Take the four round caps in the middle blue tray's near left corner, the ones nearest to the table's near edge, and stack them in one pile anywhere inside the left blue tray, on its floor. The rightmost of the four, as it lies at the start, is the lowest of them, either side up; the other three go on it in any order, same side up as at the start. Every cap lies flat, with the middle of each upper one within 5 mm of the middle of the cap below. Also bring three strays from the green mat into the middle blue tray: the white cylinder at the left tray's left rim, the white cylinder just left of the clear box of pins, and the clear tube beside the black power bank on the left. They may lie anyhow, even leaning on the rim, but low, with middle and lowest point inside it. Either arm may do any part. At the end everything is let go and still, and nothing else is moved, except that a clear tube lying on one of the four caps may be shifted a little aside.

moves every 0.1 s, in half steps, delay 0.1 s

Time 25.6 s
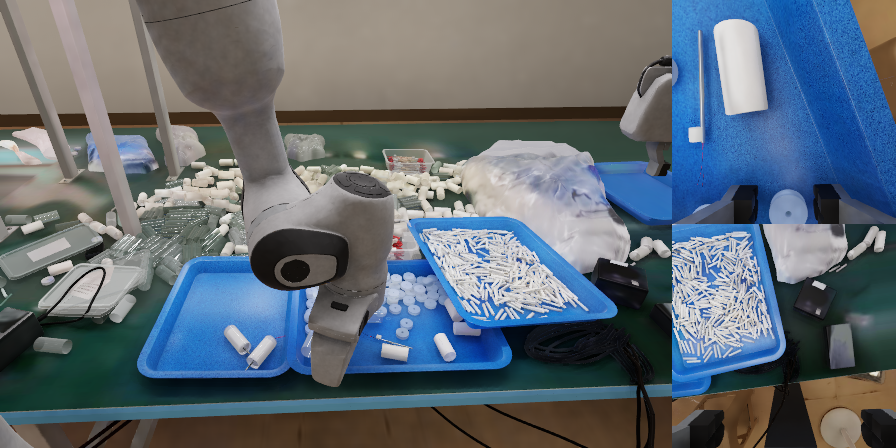C531 R613546362500600497600500492078e606458249 L506619354496600501465499406032e453472330

L497492498
L497492498
L497492498
L497492498
L497492498
L497494498
L495494497
L495496497
L493498496
L493498496
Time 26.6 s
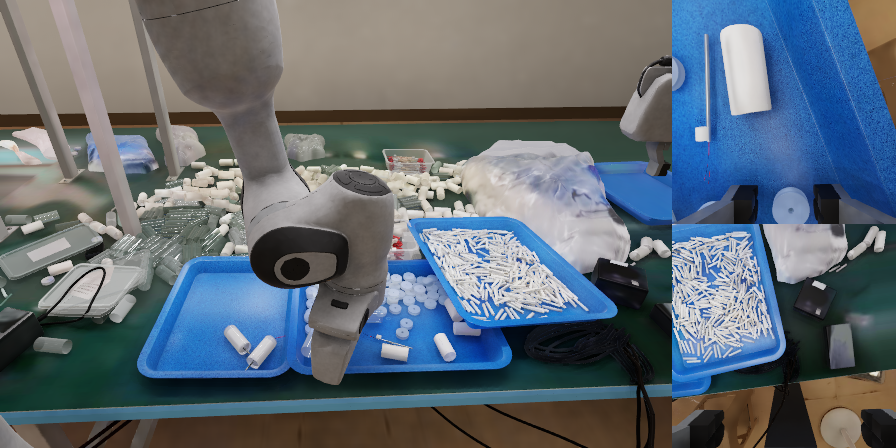C531 R613546362500600497600500492078e606458249 L506618354496600501465500406032e452472330

L495500497
hold
hold
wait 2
L502500501500500500495
L502500501500500500495
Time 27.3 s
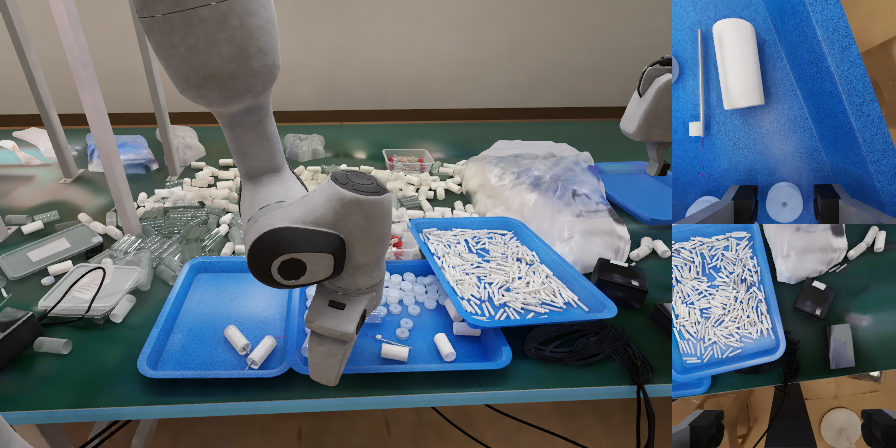C531 R613546362500600497600500492078e606458249 L505618353496600501465500406031e452472329

L502500501500500500495
L502500501500500500495
L502500501500500500495
L502500501500500500495
L502500501500500500495
